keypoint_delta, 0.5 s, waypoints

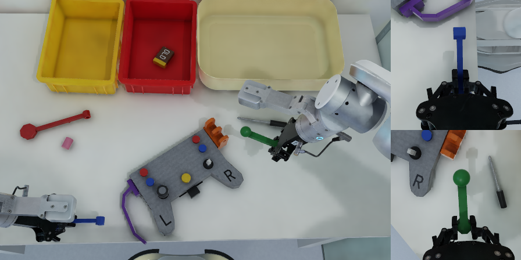R 199 757 266, -20 98 9, 44 1 90, 20. L -230 800 113, 52 85 -1, 0 -1 -100, 8. Camera 857, 3 93 37, 100 -3 0

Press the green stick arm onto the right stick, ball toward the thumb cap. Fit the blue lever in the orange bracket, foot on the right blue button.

R426498502512499485472499453 L500500500499501507499501492
